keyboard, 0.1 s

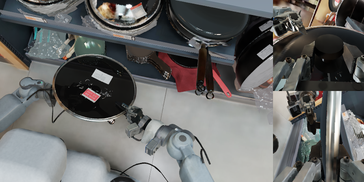R -75 1172 231, -78 26 57, 6 -88 48, 15. L -170 1230 285, 98 -17 -10, 16 40 90, 40. Camera 1524, 0 97 24, 100 0 0

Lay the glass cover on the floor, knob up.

R> a1 s1 k5 j3 x15 L> a4 r1 s5 k5 j3 x40
